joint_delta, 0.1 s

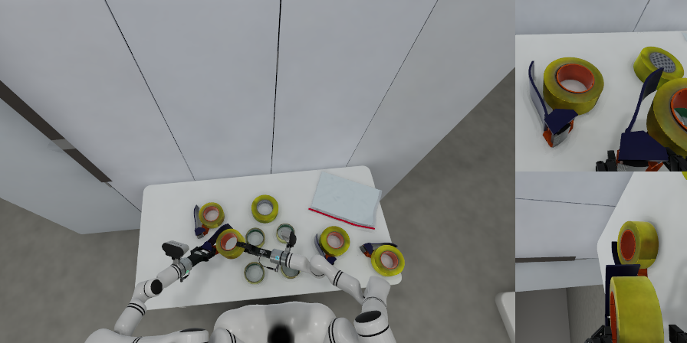R joints 22 109 -139 -76 -46 -15 161, 328 110 150, 37 87 -32, -14 -29 -95, 61. L joints -1 -62 126 97 -105 -24 29, 335 263 127, 50 -45 -74, -36 -88 30, 51. Camera 59 47 1397, 45 -2 -90, -8 -100 -2

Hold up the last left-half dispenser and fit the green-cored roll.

R502501502500501497500501 L500500500500500500500459
